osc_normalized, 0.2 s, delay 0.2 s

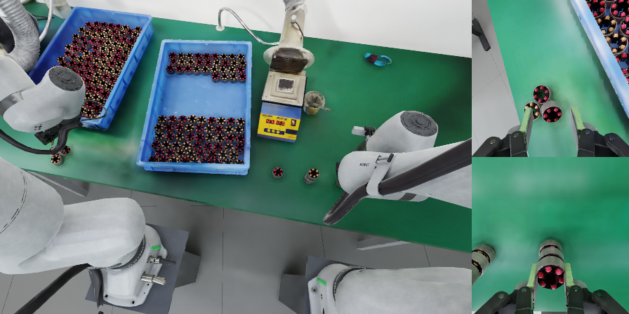R 321 -302 61, 0 0 -100, 2 -100 0, 34. L 283 656 84, -12 57 -81, 89 -30 -35, 51. Camera -2 -3 831, 40 8 -91, 19 -98 0

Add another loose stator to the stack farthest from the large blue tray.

[0.000, 0.003, 0.000, 0.000, 0.000, 0.000, 1.00, -0.016, 0.019, -0.049, -0.038, -0.042, 0.181, -0.21]
